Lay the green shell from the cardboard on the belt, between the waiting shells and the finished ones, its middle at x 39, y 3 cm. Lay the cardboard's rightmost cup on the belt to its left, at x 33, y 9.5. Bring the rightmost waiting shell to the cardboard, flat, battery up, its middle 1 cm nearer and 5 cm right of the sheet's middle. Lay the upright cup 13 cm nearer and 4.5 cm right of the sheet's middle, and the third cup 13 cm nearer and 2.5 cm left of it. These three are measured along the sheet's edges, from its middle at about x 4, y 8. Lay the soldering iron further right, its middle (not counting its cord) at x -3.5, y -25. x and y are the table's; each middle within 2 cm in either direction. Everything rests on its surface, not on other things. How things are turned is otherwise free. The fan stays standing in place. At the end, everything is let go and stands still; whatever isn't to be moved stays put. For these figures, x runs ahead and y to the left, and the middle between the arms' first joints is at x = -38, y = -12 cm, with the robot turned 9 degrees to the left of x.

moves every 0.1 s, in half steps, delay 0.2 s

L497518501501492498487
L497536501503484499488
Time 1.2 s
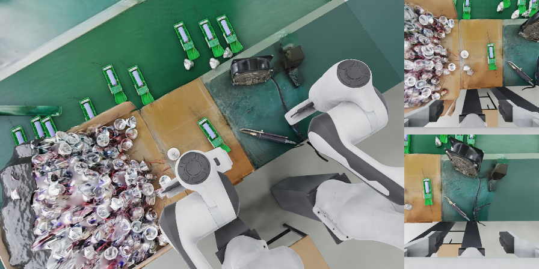C582 R580744306501600497586501550078e637655208 L494744254501600496588501548079e551655157

L495566502503472499500
L494592500501462498500
L494586498499466496500
L494594500497464497500
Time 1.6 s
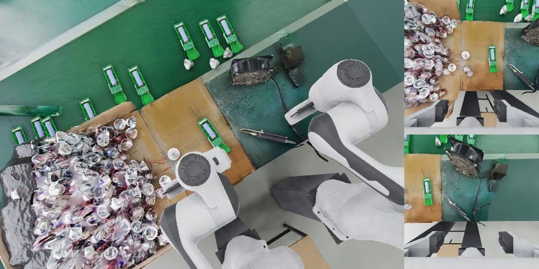C582 R580744306501600497586501550078e637655208 L494748255500600499583501556065e550654159

L495596502499460497500
L497582503499466497500
L497590501499464497500
L496596501499460497500
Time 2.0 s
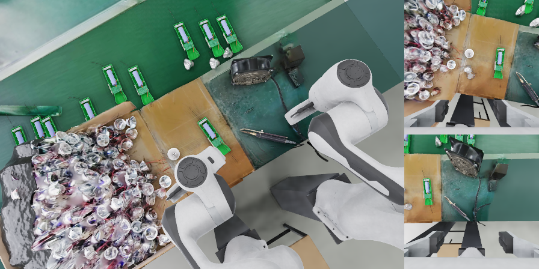C582 R580744306501600497586501550078e637655208 L493760255501600500572500570065e547652166

L496582501498464499500
L498592499496462499500
L497598501499460497500
L497584501499466497500
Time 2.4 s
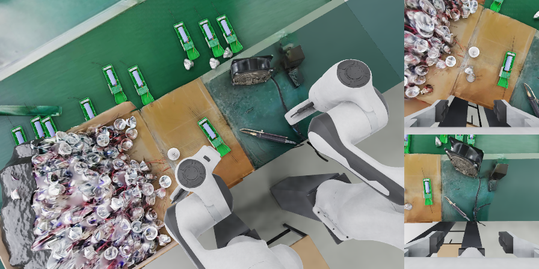C582 R580744306501600497586501550078e637655208 L492771255500600500559500581065e542650176

L498592499499464497500
L498596499497460497500
L500584500499464497500
L501584498497466497500
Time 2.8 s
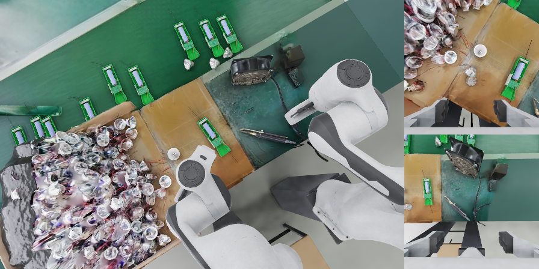C582 R580744306501600497586501550078e637655208 L491783256500600501542499591065e534649188

L501578498498470499500
L500572500498472499500
L500564500498476499500
L500550500498482499500
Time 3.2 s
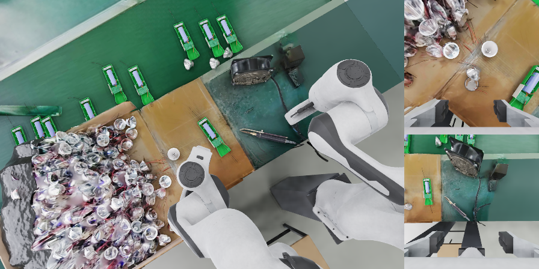C582 R580744306501600497586501550078e637655208 L491792255500600501529499596065e528650197

L499542502498486499500
L497536503498488499500
L497534503498488499500
L495534502498488499500
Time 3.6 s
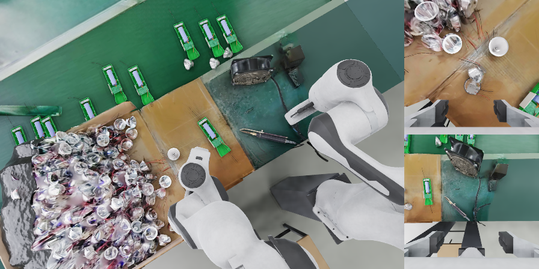C582 R580744306501600497586501550078e637655208 L491797255499600501522499598065e523652203

L495534502498488499500
L495534502498490499500
L499532504498490499500
L501526504499494497500
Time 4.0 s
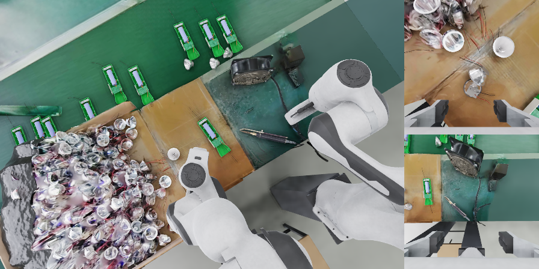C582 R580744306501600497586501550078e637655208 L491800255499600501517499599065e520653206

L502522505
L502516505
L502514505
L502512505
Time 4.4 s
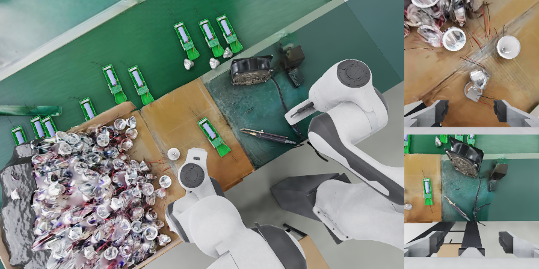C582 R580744306501600497586501550078e637655208 L490802255500600500515500599065e518654208

L503514503
L503512503
L503510503
L503506503
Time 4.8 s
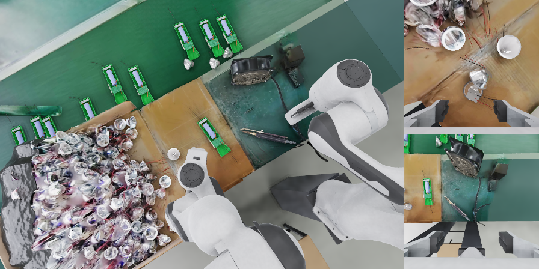C582 R580744306501600497586501550078e637655208 L490803255500600500515500599065e518654209

hold
hold
hold
L499496497
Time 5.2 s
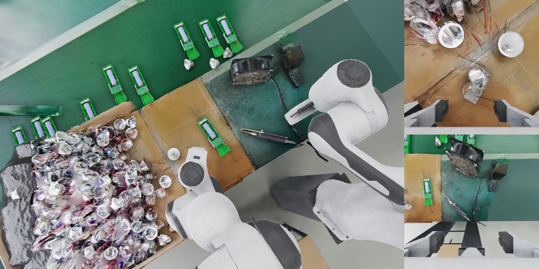C582 R580744306501600497586501550078e637655208 L491804256500600500514500599065e517655210

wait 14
L503500497
L503500497
hold
hold
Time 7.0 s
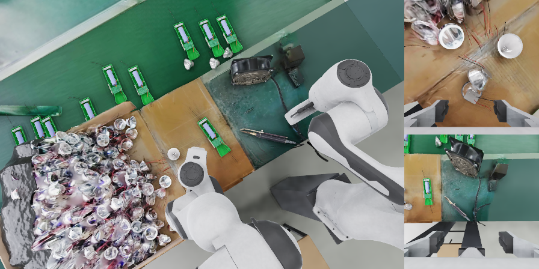C582 R580744306501600497586501550078e637655208 L491803256500600500514500599065e517655210

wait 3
L499512504
L496522507
L496540507
L495556509
L495564509
L497568509
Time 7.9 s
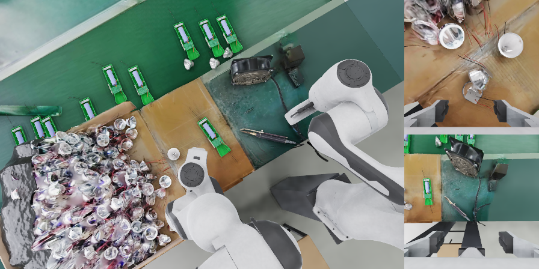C582 R580744306501600497586501550078e637655208 L490804255500600501515499599065e516656211

L495556513
L494542517
L492530516499498502495
L492522516499498502495
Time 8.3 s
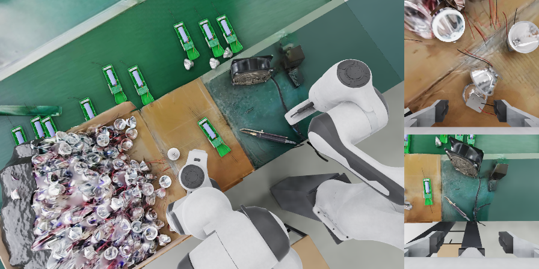C582 R580744306501600497586501550078e637655208 L491810254501600500515500599065e513659216

L493518515499498502493
L493518515499498502493
L494518513500498500493
L496516507500500500493
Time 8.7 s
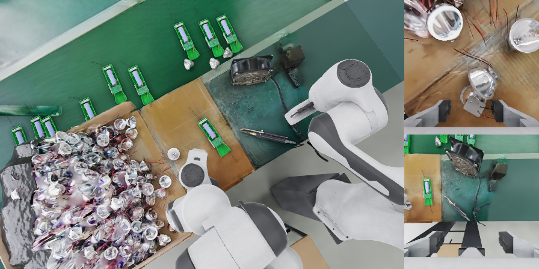C582 R580744306501600497586501550078e637655208 L491811255500600500514500599048e512660218

L497512503500500500495
L498506499500500500493
L500500500500500500493
L502496501500500500493
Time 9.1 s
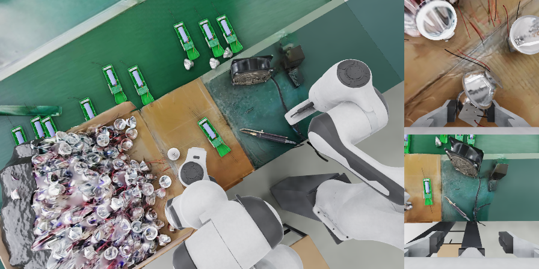C582 R580744306501600497586501550078e637655208 L490813256500600500514500599040e510662221

L502494501500500500493
L502494501500500500495
L503494499500500500495
L505476498500500500506
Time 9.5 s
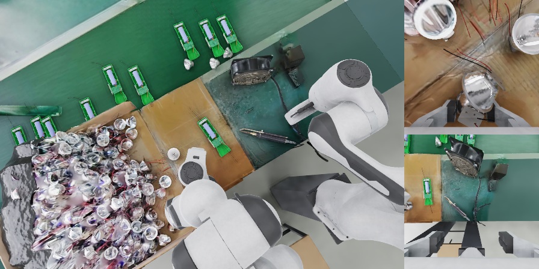C582 R580744306501600497586501550078e637655208 L490813256500600500514500599038e510662221

L506458494
L510422495500508500500
L515390494500516500500
L506390515500526500500
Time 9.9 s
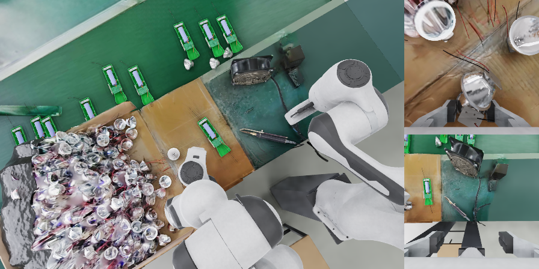C582 R580744306501600497586501550078e637655208 L490811258500600500515500599038e513660218

L489404532499536502500
L483432537499534502500
L476464553500536500500
L473486567499538497500
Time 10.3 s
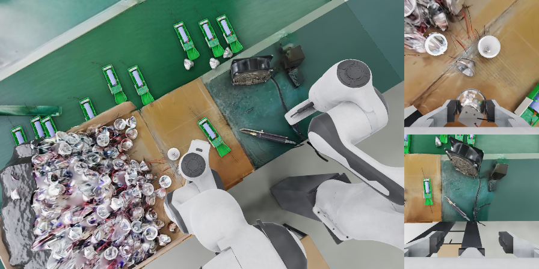C582 R580744306501600497586501550078e637655208 L490797265498600501530500595038e519654209

L472498569498536495500
L469508578496538494500
L467514584496540494500
L468516580498538495500
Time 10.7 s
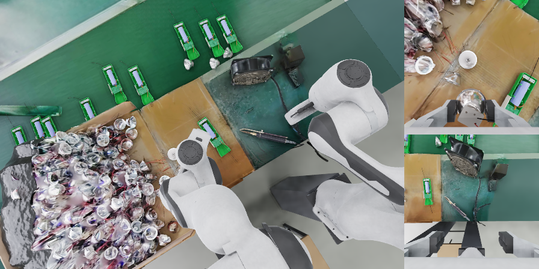C582 R580744306501600497586501550078e637655208 L487794274498600501544500590038e519654210

L467516584497540497500
L467516586497542497500
L467514579495538496500
L467512584497540497500
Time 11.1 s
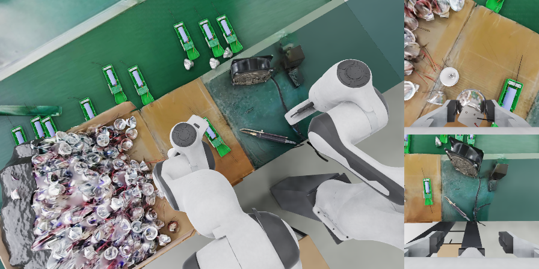C582 R580744306501600497586501550078e637655208 L483795286498600502559500581038e515658216

L466510588497542497500
L468510582497540497500
L467510586497540497500
L466510588498542495500
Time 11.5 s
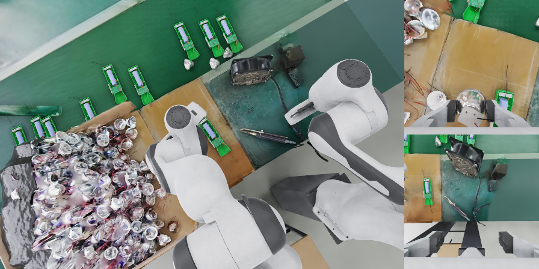C582 R580744306501600497586501550078e637655208 L479795298498600501573501569038e510662222

L470510583498540495500
L468510586498540495500
L465508590497540497500
L467508586497538497500
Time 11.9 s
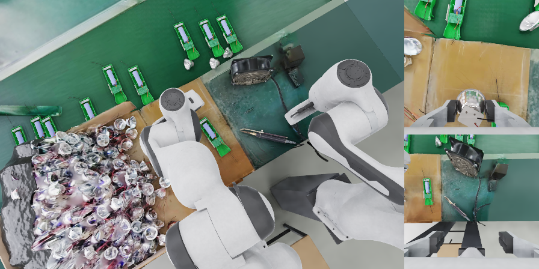C582 R580744306501600497586501550078e637655208 L475796310498600501584501555038e506668228

L465508590497540497500
L464508593499542496500
L468506588499540496500
L467508590499540496500
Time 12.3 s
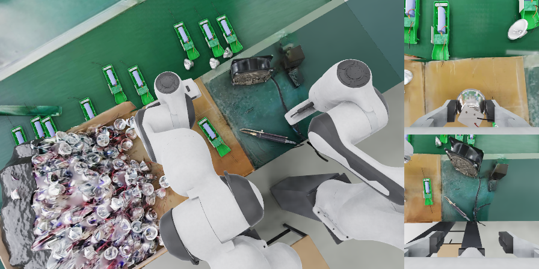C582 R580744306501600497586501550078e637655208 L470796323498600500592502539038e502674234

L466508594498542495500
L468508588498540495500
L466512594499540496500
L467518597499542496500
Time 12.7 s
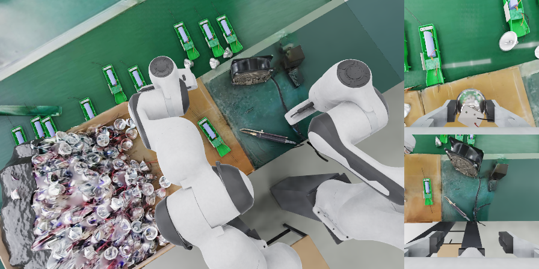C582 R580744306501600497586501550078e637655208 L466797335499600500598501522038e499683239

L469520591499540497500
L472534581499538496500
L477542568499536496500
L479546556499534496500
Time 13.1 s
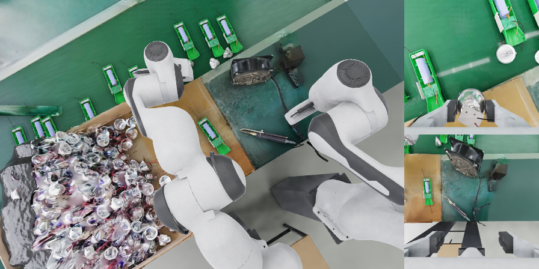C582 R580744306501600497586501550078e637655208 L462800346498600500600502504038e496693246

L480540546501530496500
L483526537501522496500
L487518525501516496500
L492512516499512496500
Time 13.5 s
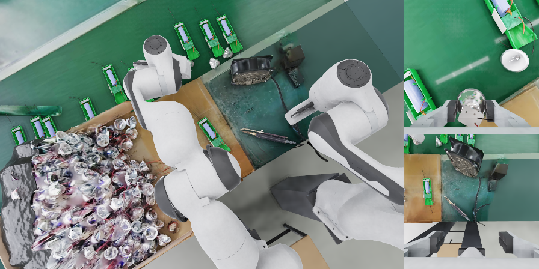C582 R580744306501600497586501550078e637655208 L460807352498600500600502492038e495703250

L494510511499510496500
L495510509499508496500
L496512507501508496500
L496512507501508496500
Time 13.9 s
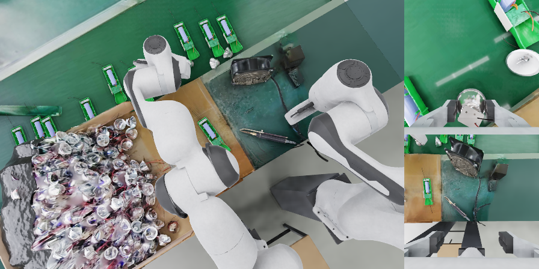C582 R580744306501600497586501550078e637655208 L460810354499600500599501490038e495708251

L496512507501508496500
L495506509501508496500
L492500510503508497500
L492496510503508497500
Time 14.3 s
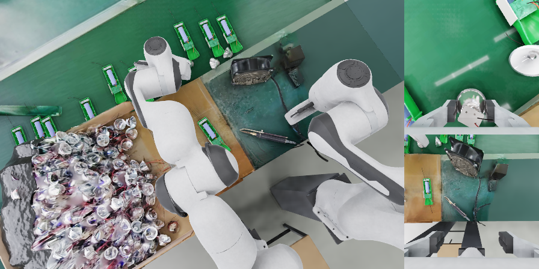C582 R580744306501600497586501550078e637655208 L460813353499600499599501490038e494709252

L492492510503508497500
L492492510503508497500
L493492508503508497500
L496494507501506496500
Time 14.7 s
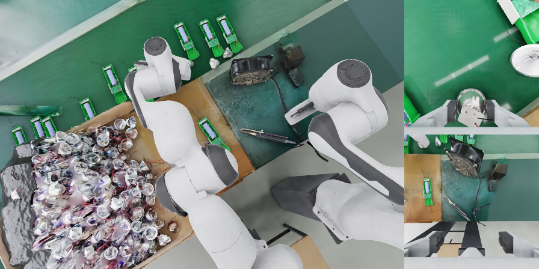C582 R580744306501600497586501550078e637655208 L460813354499600499599501488038e494710252

L499498504
hold
hold
hold
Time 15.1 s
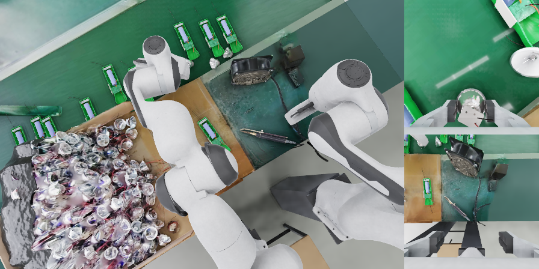C582 R580744306501600497586501550078e637655208 L459813355499600500599501485038e494711252

hold
hold
hold
hold
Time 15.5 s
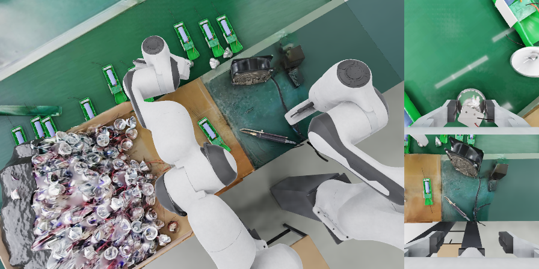C582 R580744306501600497586501550078e637655208 L459813355500600500599500486038e494711252

hold
hold
hold
hold
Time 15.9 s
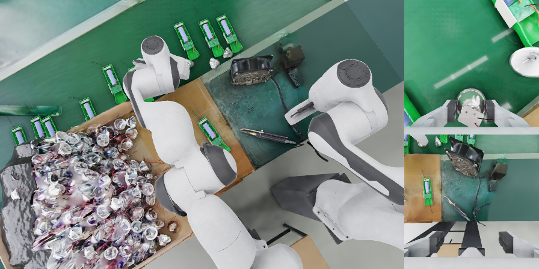C582 R580744306501600497586501550078e637655208 L459813355501600500599499486038e494711252

L500502500
L500508500
L500512500
L500518500
L500516500499500502515
L499512502501500503515
L497508503501500503511
L497504503
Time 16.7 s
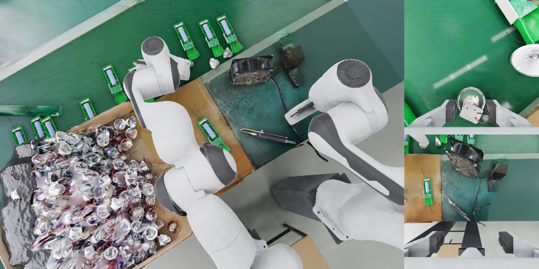C582 R580744306501600497586501550078e637655208 L460814354501600499599498486053e494712252

L496504505
L496504505
L496486505
L497466503
L508434490501492503514
L522406474502484501514
L541412447502478501508
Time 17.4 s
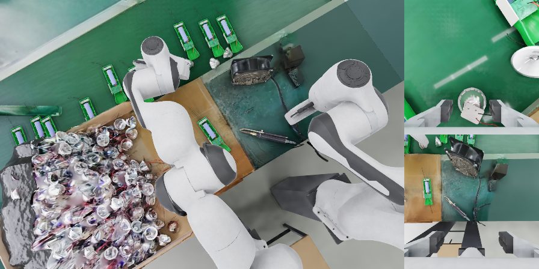C582 R580744306501600497586501550078e637655208 L459812355501600500599499486058e494709251

L557428418499472502500
L567450396499470502500
L554472402497476501500
L554482396500474500500
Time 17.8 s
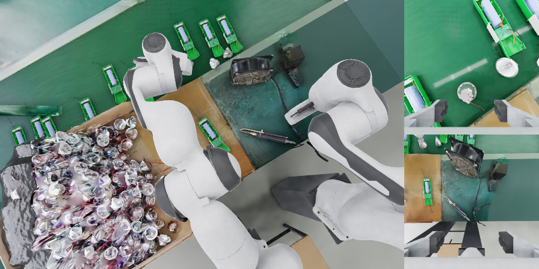C582 R580744306501600497586501550078e637655208 L464802352500600503600500496067e496699248

L556488397500472500500
L563490390502470501500
L553488406500476500500
L554486402499474502500
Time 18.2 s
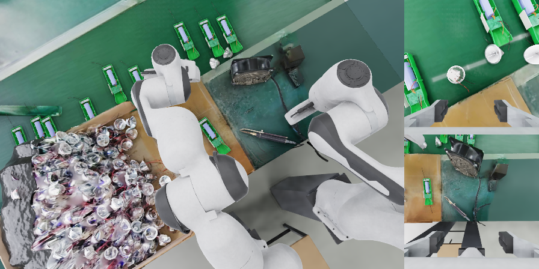C582 R580744306501600497586501550078e637655208 L472801342501600504600499507067e498688243

L557484401501472503500
L561486394501470503500
L552486408501476503500
L556486405499474502500
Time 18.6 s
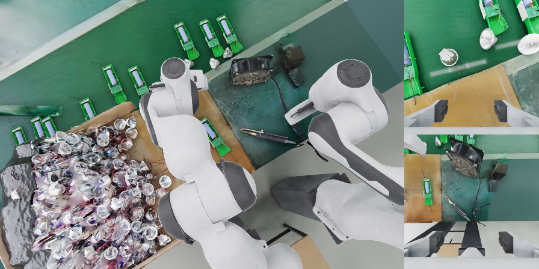C582 R580744306501600497586501550078e637655208 L479801333500600505598499517067e502680239

L560486404501472503500
L566486398501470503500
L556488411501476504500
L558486405501476504500
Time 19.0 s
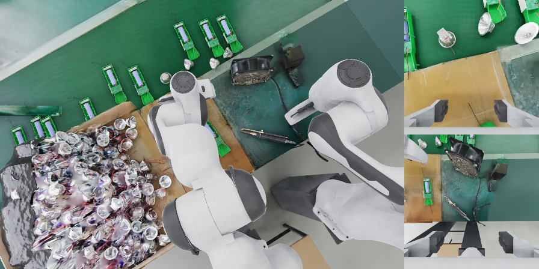C582 R580744306501600497586501550078e637655208 L486801323500600506596498528067e506674235

L558486404501472504500
L565486395501470503500
L554486411501476503500
L554488411501476503500
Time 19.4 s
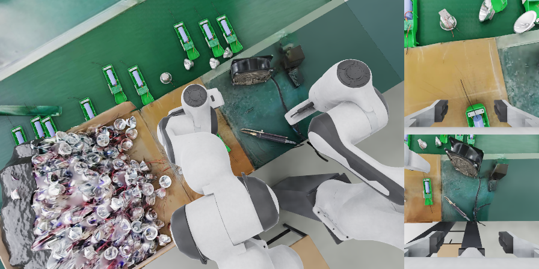C582 R580744306501600497586501550078e637655208 L493801314498600507592499538067e511668232

L548490415501476503500
L547492419501476503500
L545494422501480503500
L538492431501482503500
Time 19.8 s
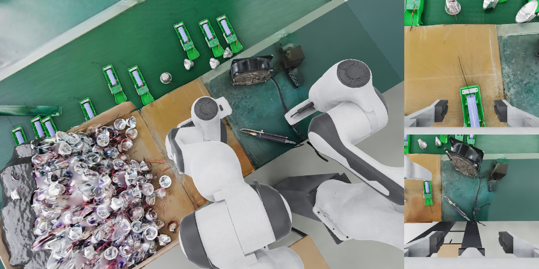C582 R580744306501600497586501550078e637655208 L500801305497600508588499547067e515665228

L533494439501484503500
L526496448501486504500
L522498453501488504500
L522500455501490504500
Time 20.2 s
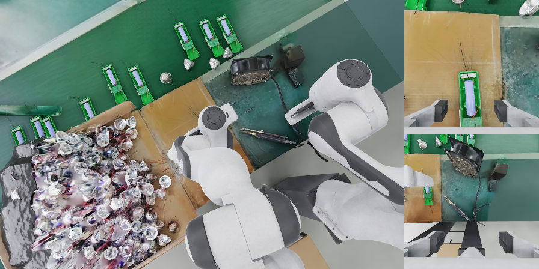C582 R580744306501600497586501550078e637655208 L504802300496600508585499553067e518663227

L521500456501492503500
L521500456501492503500
L519498458501492503500
L515496463501494503500
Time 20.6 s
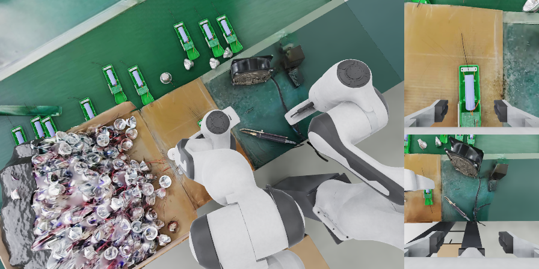C582 R580744306501600497586501550078e637655208 L506803297496600508583499555067e520663227

L513494467
L512492470
L510492472
L510490472
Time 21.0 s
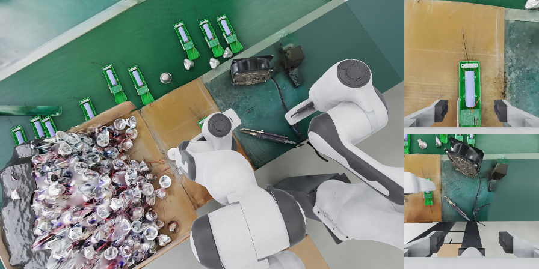C582 R580744306501600497586501550078e637655208 L506804296495600508583499556067e520662227

L510490472
L511490474
L508492482
L503494491
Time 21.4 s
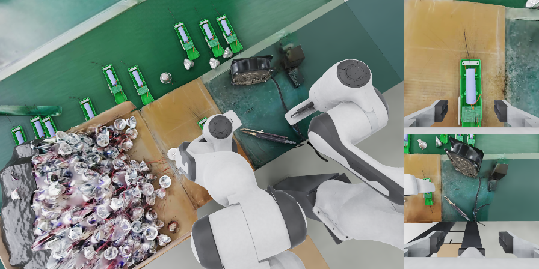C582 R580744306501600497586501550078e637655208 L507803293495599508582500557067e521662226

hold
hold
L499504504
L499506504
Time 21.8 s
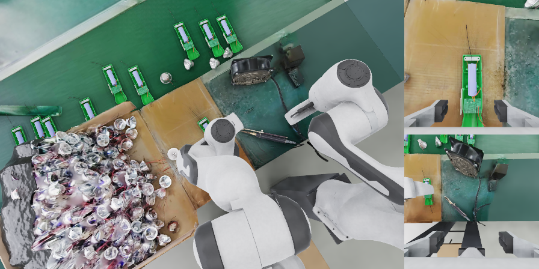C582 R580744306501600497586501550078e637655208 L508802292494599509582500557067e522660224

L499506504
L499506504
L499506504
L499506504
L499506504
L499506504
L499504504
L499504504
L498502506
L498502506
L499500504
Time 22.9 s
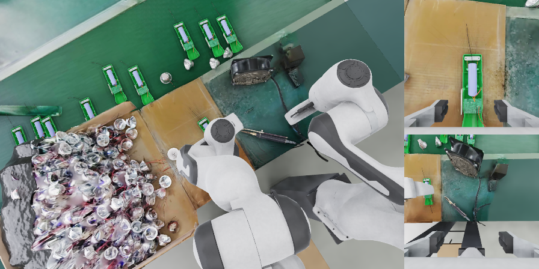C582 R580744306501600497586501550078e637655208 L508802292494599508582500557067e521661225

hold
hold
hold
hold
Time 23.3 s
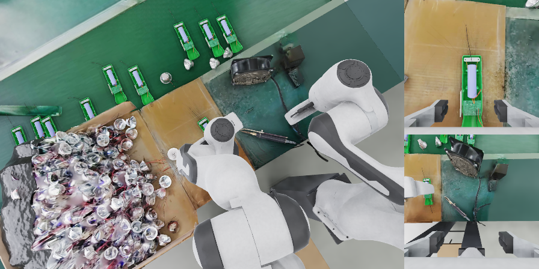C582 R580744306501600497586501550078e637655208 L507803293494599509582500557067e521661226

L500512500
L502522501
L499540502
L501554504
L500556506
L501552509
L501534509
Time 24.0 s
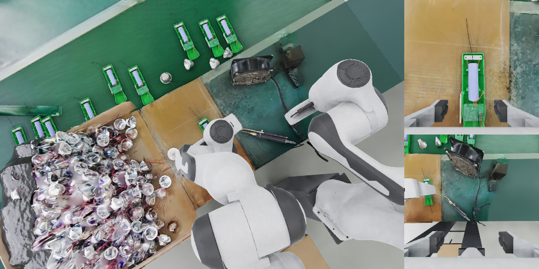C582 R580744306501600497586501550078e637655208 L507808292495599509582500557067e520664229

L502518507
L502504507
L502498505
L501496504499500502495
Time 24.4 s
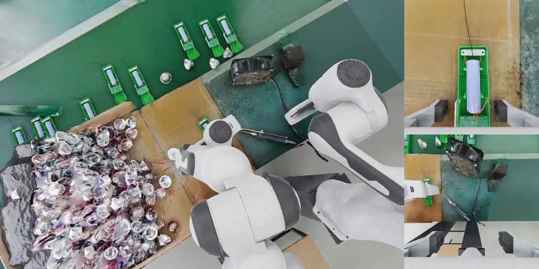C582 R580744306501600497586501550078e637655208 L507813293495600508582500557067e519668234

L501496503499500502495
L502496501499500502490
L502496501500500500490
L501496498500500500490
